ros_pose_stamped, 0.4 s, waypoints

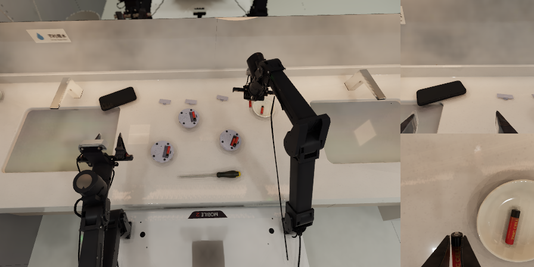R 483 -200 78, 27 0 -96, -12 -99 -3, 9. L 258 311 191, 100 -1 -2, -1 -100 4, 64. Camera -80 21 826, 48 -1 -88, -2 -100 -1
right_pose: {position: {x: 0.4829, y: -0.2001, z: 0.0783}, orientation: {x: -0.989, y: 0.063, z: -0.137, w: 0.007}}
right_gripper: {position: 0.0091}
left_pose: {position: {x: 0.2576, y: 0.3111, z: 0.1911}, orientation: {x: 0.715, y: 0.012, z: 0.699, w: 0.017}}
left_gripper: {position: 0.0644}

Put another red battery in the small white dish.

right_pose: {position: {x: 0.4945, y: -0.2595, z: 0.0372}, orientation: {x: -0.989, y: 0.084, z: -0.125, w: -0.011}}
right_gripper: {position: 0.0045}
left_pose: {position: {x: 0.2576, y: 0.3112, z: 0.1911}, orientation: {x: 0.715, y: 0.013, z: 0.699, w: 0.016}}
left_gripper: {position: 0.0636}
